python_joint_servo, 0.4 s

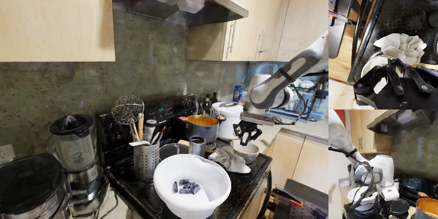R joints 7 -8 -32 -152 -1 147 42, 396 -164 136, 3 4 -100, 92 40 4, 16. Camera 192 677 548, 64 -71 -31, -74 -68 3
arm.servo_j([0.130, -0.146, -0.563, -2.653, -0.022, 2.570, 0.730])
arm.gripper.move(0.016)

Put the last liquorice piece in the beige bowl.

arm.servo_j([0.110, 0.060, -0.622, -2.561, 0.132, 2.637, 0.474])
arm.gripper.move(0.000)
